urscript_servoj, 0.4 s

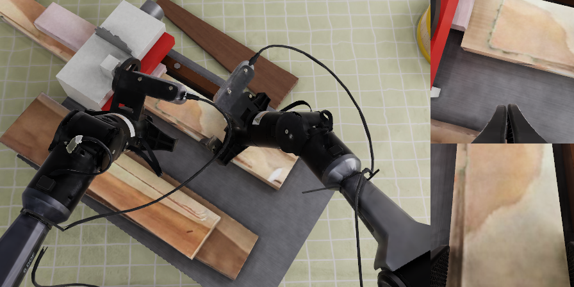R joints 27 115 -88 32 35 -50, 430 6 120, 35 55 -76, 84 -55 -1, 74. L joints -26 96 -85 4 54 -7, 397 128 199, 45 -15 -88, -33 -94 -1, 0. Camera 88 11 934, 36 0 -93, 0 -100 0
servoj([0.4657, 2.0120, -1.5309, 0.5608, 0.6084, -0.8752]) # right
rq_move(63) # right
servoj([-0.4611, 1.6696, -1.4888, 0.0709, 0.9462, -0.1257]) # left
rq_move(255) # left

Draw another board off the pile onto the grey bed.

servoj([0.4706, 2.0043, -1.5326, 0.5468, 0.6181, -0.8590]) # right
rq_move(24) # right
